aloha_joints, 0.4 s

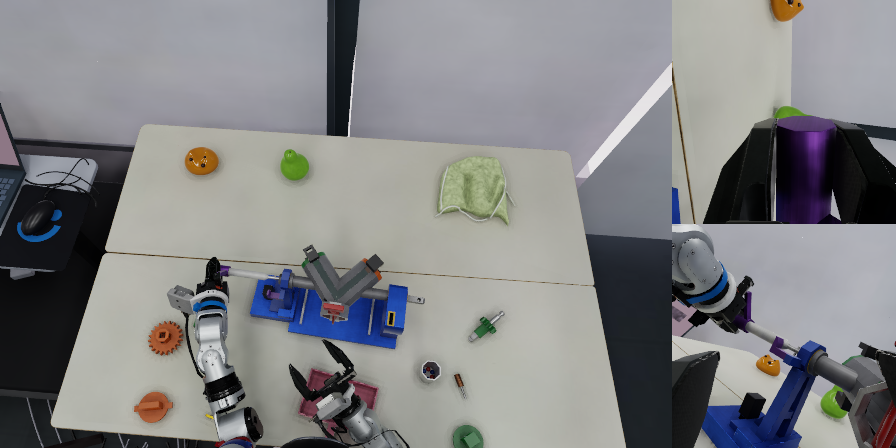R joints -10 -12 37 -1 -20 -31 -7, 253 44 150, 66 66 37, 50 -75 43, 81. L joints -44 10 34 9 -82 15 39, 438 263 136, 94 19 -30, 31 -1 95, 22. Camera 39 -18 1109, 47 3 -88, 6 -100 0
[-0.761, 0.172, 0.592, 0.163, -1.429, 0.257, 0.676, 0.27, -0.166, -0.213, 0.646, -0.017, -0.341, -0.544, -0.125, 0.99]

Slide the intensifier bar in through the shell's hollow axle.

[-0.752, 0.121, 0.555, 0.112, -1.381, 0.225, 0.697, 0.00, -0.166, -0.213, 0.646, -0.017, -0.341, -0.544, -0.125, 1.00]
